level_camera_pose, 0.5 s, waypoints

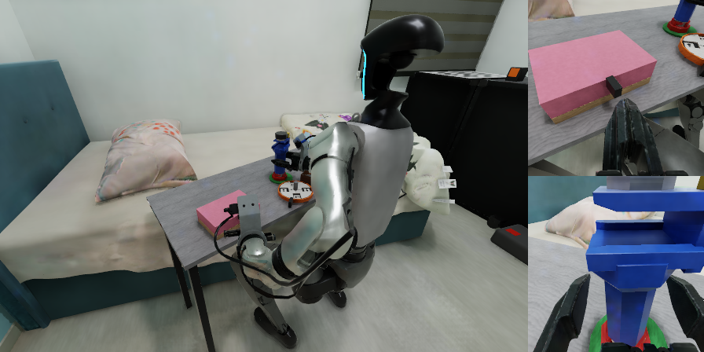R 57 380 822, -87 1 50, 50 -1 87, 75. L -47 416 480, -20 26 94, 98 0 21, 0. Camera 563, 0 49 87, 100 0 0
R514595456413501550550499587075 L488604370480526594598500521000

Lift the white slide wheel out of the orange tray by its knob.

R516595456414501552552499586076 L489610370481527594598499520000
